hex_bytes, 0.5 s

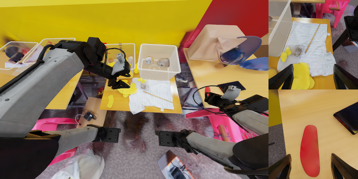R 497 477 182, 28 61 74, 94 -2 -35, 66. L -45 328 212, 76 65 -1, 0 -1 -100, 66. Camera 509, -3 90 44, 100 4 0

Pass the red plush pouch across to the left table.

77380F87D81B7B7822546800800800800800800536
